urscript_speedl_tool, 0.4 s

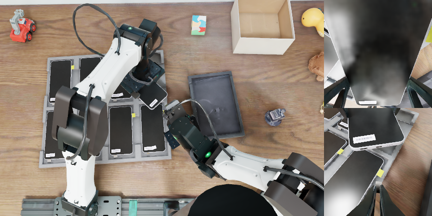R 14 821 248, -41 63 66, 84 -2 54, 7. L -65 794 345, 7 99 -9, 70 1 71, 76. Camera 885, -2 94 33, 100 2 0

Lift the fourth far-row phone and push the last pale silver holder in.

speedl(in_tool([-0.001, 0.000, 0.003, -0.01, 0.00, -0.01]), a=5) # right
rq_move(255) # right
speedl(in_tool([0.000, 0.000, 0.000, 0.00, 0.00, 0.00]), a=5) # left
rq_move(88) # left
